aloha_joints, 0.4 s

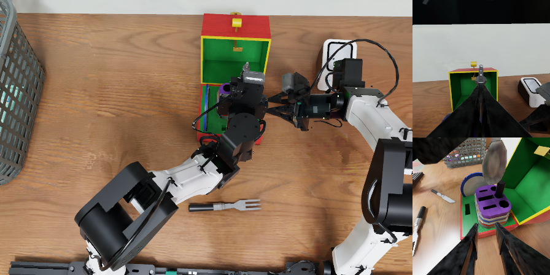R joints -3 110 70 -30 -63 -67, 396 -130 121, 21 87 -44, 97 -25 -4, 28. L joints -46 111 59 51 -41 0, 425 -55 221, 99 -12 -2, -12 -99 -4, 6. Camera 27 26 893, 35 1 -94, 0 -100 -1
[-0.795, 1.933, 1.023, 0.882, -0.718, 0.005, 0.06, -0.047, 1.927, 1.215, -0.527, -1.098, -1.164, 0.31]

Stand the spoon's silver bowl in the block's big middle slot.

[-0.816, 1.975, 0.991, 0.953, -0.816, -0.041, 0.00, -0.058, 1.931, 1.238, -0.540, -1.124, -1.193, 0.32]
